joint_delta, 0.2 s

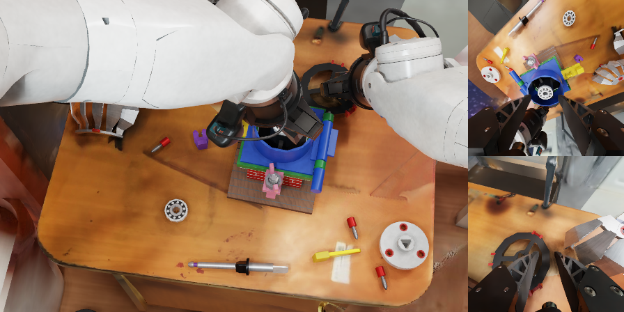R joints -26 -72 -24 -36 110 18 -9, 592 -182 21, 50 9 -86, 16 -99 -1, 31. L joints -10 -84 44 -77 47 -36 -14, 464 -49 178, 17 -19 -97, 68 73 -2, 50. Camera 95 19 924, 39 -1 -92, -2 -100 0

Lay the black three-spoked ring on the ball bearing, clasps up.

R495490498520497502509501 L500500500500500500500501
